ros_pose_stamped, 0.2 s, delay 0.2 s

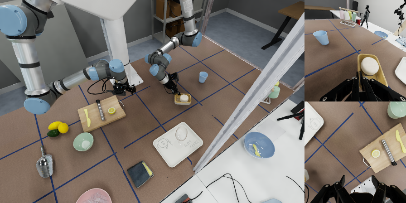R 344 -141 219, -14 13 -98, -68 -74 0, 88. L 484 252 96, 47 48 -74, 80 -59 13, 8. Camera 1066 -398 1074, -51 34 -79, 56 83 -1
right_pose: {position: {x: 0.3444, y: -0.1407, z: 0.2186}, orientation: {x: -0.928, y: 0.361, z: 0.086, w: 0.034}}
right_gripper: {position: 0.0878}
left_pose: {position: {x: 0.4835, y: 0.2523, z: 0.0963}, orientation: {x: -0.822, y: -0.441, z: -0.344, w: 0.108}}
left_gripper: {position: 0.0077}

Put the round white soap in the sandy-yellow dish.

right_pose: {position: {x: 0.3444, y: -0.1407, z: 0.2185}, orientation: {x: -0.928, y: 0.361, z: 0.087, w: 0.034}}
left_pose: {position: {x: 0.5381, y: 0.3262, z: 0.0508}, orientation: {x: -0.710, y: -0.605, z: -0.315, w: 0.177}}
left_gripper: {position: 0.0003}
